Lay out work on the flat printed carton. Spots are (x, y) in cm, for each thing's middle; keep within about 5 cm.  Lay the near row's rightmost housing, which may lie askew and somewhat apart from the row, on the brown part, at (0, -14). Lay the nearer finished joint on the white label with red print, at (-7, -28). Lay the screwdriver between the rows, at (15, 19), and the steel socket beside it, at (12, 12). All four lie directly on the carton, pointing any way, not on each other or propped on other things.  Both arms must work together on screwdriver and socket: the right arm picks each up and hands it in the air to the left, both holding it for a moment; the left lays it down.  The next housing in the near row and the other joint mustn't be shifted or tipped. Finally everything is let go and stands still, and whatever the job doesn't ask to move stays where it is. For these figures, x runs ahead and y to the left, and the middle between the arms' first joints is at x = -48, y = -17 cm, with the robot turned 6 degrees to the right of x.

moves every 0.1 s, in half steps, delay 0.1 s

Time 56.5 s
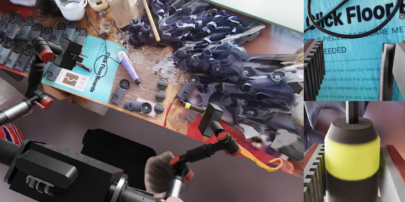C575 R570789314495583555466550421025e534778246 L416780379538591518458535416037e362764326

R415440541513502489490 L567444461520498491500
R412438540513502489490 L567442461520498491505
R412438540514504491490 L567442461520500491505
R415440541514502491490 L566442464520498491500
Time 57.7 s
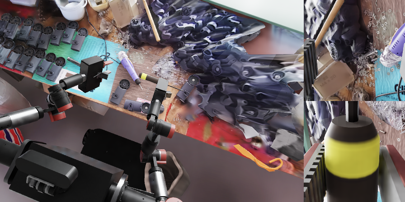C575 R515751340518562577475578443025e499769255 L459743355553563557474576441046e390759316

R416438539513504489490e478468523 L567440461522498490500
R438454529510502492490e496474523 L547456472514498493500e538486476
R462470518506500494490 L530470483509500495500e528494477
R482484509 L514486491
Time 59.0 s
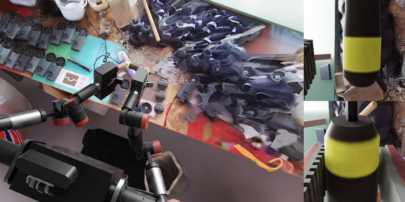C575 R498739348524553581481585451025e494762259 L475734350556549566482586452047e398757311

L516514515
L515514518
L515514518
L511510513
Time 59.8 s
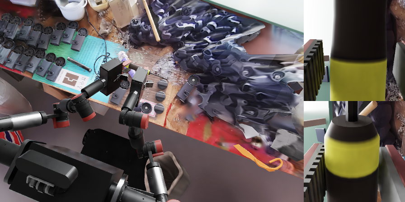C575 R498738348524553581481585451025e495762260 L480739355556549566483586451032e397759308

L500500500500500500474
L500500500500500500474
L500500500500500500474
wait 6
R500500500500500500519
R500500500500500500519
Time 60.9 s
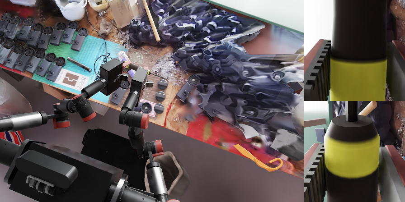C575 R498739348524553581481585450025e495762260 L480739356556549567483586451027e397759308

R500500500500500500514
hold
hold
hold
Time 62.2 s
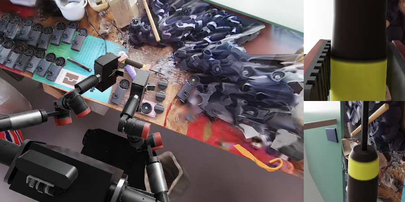C575 R500722339524552582480586452069e494751267 L477729357556549566482586451027e400753310

hold
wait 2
L495512510499500503490e495502504
L481548537493500511490e481512511
L459594568487500522490e461524521
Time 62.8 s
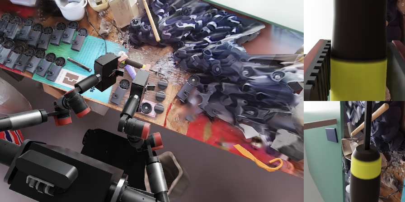C575 R500722339524552582480586452069e494751267 L476731358556551566481585450027e399754311

L430636593480498528490e439534531
L397666609475498530490e417540534
L363680615470498530490e400542536
L334680611466496525490e389538534
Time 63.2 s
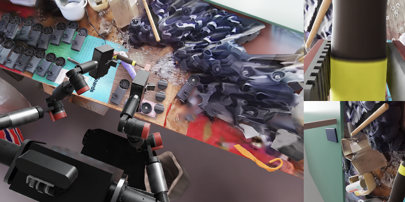C575 R500722339524552582480586452069e494751267 L458762379543571556464570438027e384761317

L310668603466494517490e381532528
L294642589469494507490e376526521
L287614577475492501490e375516513
L292582565481488494490e380506509
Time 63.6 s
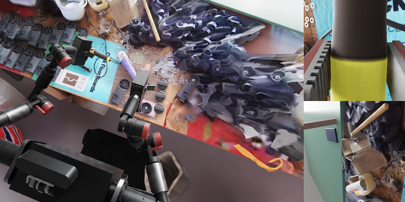C575 R500722339524552582480586452069e494751267 L416796400533587537460549422027e359768322

L307552555487486488490e391498503
L328526547493486488490e404492500
L358506536498488490490e423490498
L392496526503492490490e443492495
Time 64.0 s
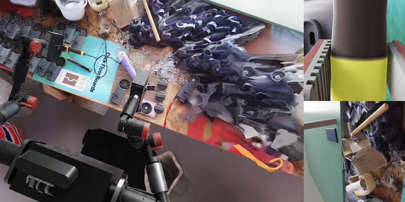C575 R500722339524552582480586452069e494751267 L377806412537587533471545415027e337768323

L437496514502496495490e466494495
L481498505e489498500
hold
hold
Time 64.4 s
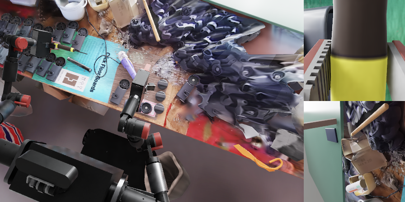C575 R500722339524552582480586452069e494751267 L365805415538585536475547415027e331765324

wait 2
L499520498484498504490
L499542498469498507490
L499540498465500508490
L499534498465500510490
L501526504483500506490
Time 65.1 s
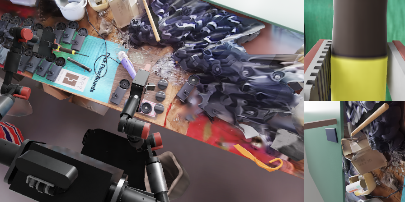C575 R500722339524552582480586452069e494751267 L364814414533593516474525407027e334757331

L502518506
L500518500
L500514500
L500506500500500500514
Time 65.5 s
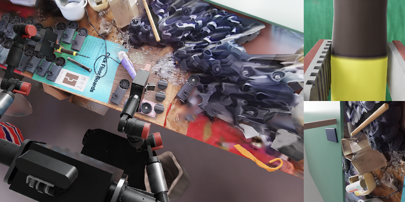C575 R500722339524552582480586452069e494751267 L365818414532594512474521406027e337751335

L500500500500500500512
L500500500500500500508
hold
hold
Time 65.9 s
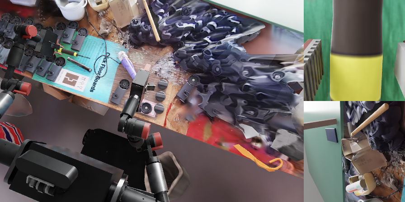C575 R500722339524552582480586452069e494751267 L364818414531594512474520406039e337752335

hold
L500462500
L500426500
L502404499500500500517
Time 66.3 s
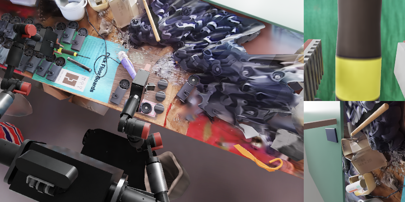C575 R500722339524552582480586452069e494751267 L365813414532594511473520406039e337751335

L499394498500500500517
L498404501500500500523
L499416503500500500515
L501454502500500500507
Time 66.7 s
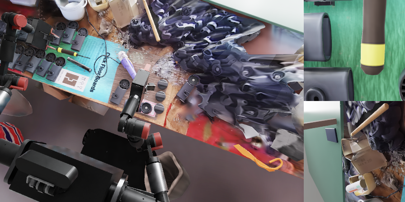C575 R500722339524552582480586452069e494751267 L365793414532594511473520406067e336744338

L501490502
hold
hold
hold
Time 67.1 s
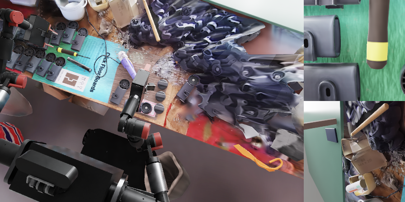C575 R500722339524552582480586452069e494751267 L366788414532594512473521406070e336741340

hold
hold
hold
hold
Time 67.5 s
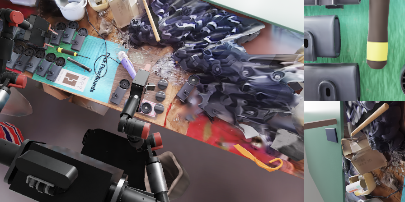C575 R500722339524552582480586452069e494751267 L366788414532594512473521406070e336741340

hold
hold
hold
hold
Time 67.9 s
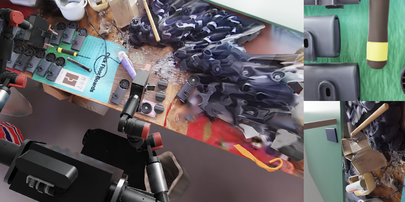C575 R500722339524552582480586452069e494751267 L366788414532594512473521406070e336741340

hold
hold
hold
hold
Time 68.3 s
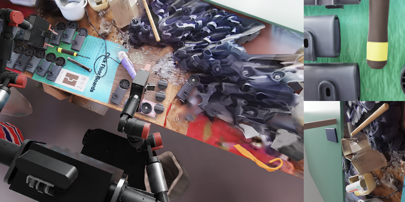C575 R500722339524552582480586452069e494751267 L366788414532594512473521406070e336741340

done
